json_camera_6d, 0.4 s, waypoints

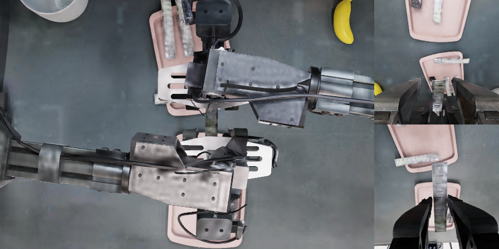R 40 -42 679, 4 4 100, 100 2 -4, 19. L 42 18 677, 2 -22 97, -100 0 2, 46. Camera 854, -3 -5 -100
{"right": {"position": [0.040, -0.042, 0.679], "rotation": [0.019, -0.999, 0.040, 0.999, 0.017, -0.042], "gripper": 0.019}, "left": {"position": [0.042, 0.018, 0.677], "rotation": [0.003, 0.974, 0.224, -1.000, -0.002, 0.022], "gripper": 0.046}}

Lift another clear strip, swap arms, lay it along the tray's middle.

{"right": {"position": [0.040, -0.042, 0.679], "rotation": [0.019, -0.999, 0.040, 0.999, 0.017, -0.042], "gripper": 0.006}, "left": {"position": [0.041, 0.017, 0.676], "rotation": [-0.002, 0.974, 0.225, -1.000, -0.008, 0.024], "gripper": 0.011}}
